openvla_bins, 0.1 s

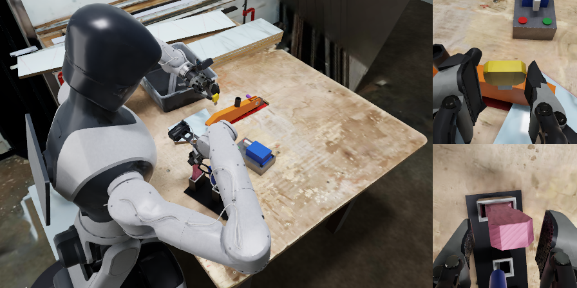R -71 46 1138, -32 24 92, 66 -64 39, 58. L -11 -211 1394, 74 65 -19, -63 57 -53, 36. Camera 1037, 0 -69 -73

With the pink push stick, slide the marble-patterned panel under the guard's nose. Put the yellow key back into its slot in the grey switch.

131 126 118 128 128 128 122 128 128 128 128 128 128 0
